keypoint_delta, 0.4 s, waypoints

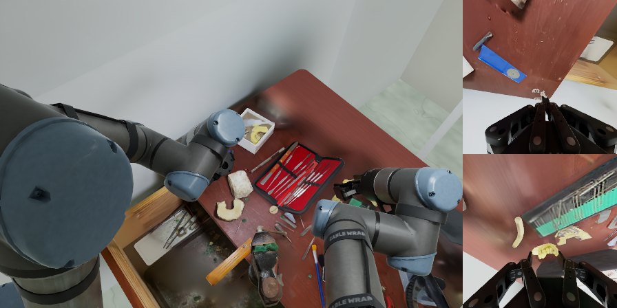R 300 815 431, -21 85 49, -91 1 -41, 58. L -144 816 521, -44 84 33, -59 1 -81, 4. Camera 851, 0 84 54, 100 0 0

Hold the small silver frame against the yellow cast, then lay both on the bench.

R507466483464501483537500516 L482487467541496554547495534
